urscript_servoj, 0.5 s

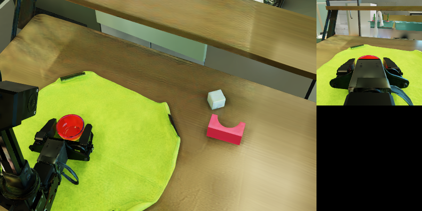R joints 10 45 51 -1 -89 1, 337 72 25, 97 21 -14, 22 -98 0, 56. Camera 38 -224 640, 53 24 -81, 41 -91 0
servoj([0.1826, 0.7817, 0.8844, -0.0154, -1.5487, 0.0142])
rq_move(0)

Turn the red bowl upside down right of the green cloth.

servoj([0.1826, 0.7890, 0.8752, -0.0154, -1.5418, 0.0196])
rq_move(96)
